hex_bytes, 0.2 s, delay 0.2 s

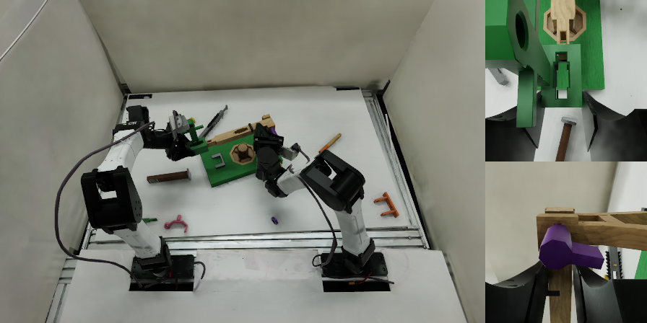R 41 795 633, 15 -1 99, 2 100 1, 24. L -203 789 551, 82 48 31, 35 0 -94, 40. Camera 964, -2 85 53, 100 3 0

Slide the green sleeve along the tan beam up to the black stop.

800800800800800800FFF83B7EA850800800800FFF
